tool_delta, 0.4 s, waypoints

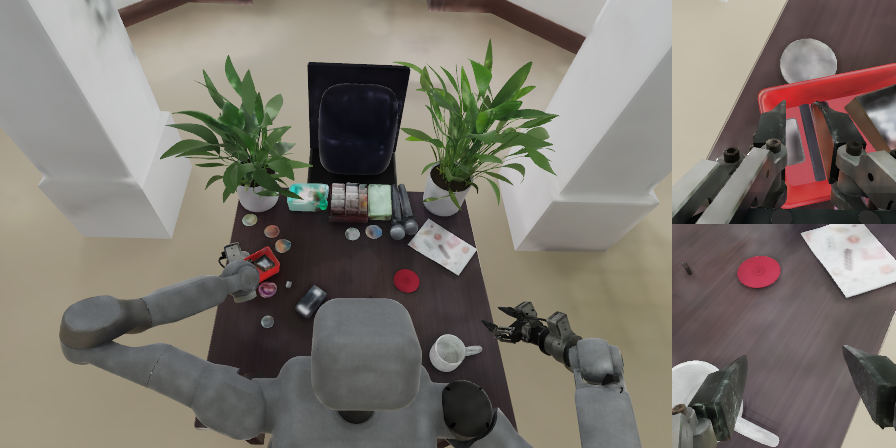R 461 1099 432, -41 68 61, 81 -3 58, 66. L -297 1207 642, -23 79 56, 93 2 37, 19. Camera 1286, 2 83 56, 100 -2 0

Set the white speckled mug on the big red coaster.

R498484511508492490491 L511497473490504510501
